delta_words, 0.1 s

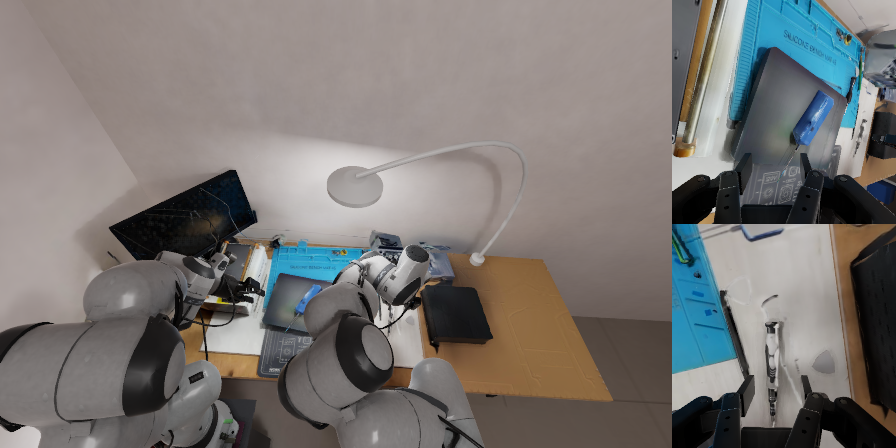R 260 1017 458, 3 100 -2, 97 -3 -24, 51. L -247 940 459, 61 79 12, 77 -62 16, 54. Camera 1086, 2 76 65, 100 -3 0

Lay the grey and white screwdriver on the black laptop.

R left 7 down 3 away 3 tipaway 1 ccw 1 tipleft 1 open 1 L right 0 open 1
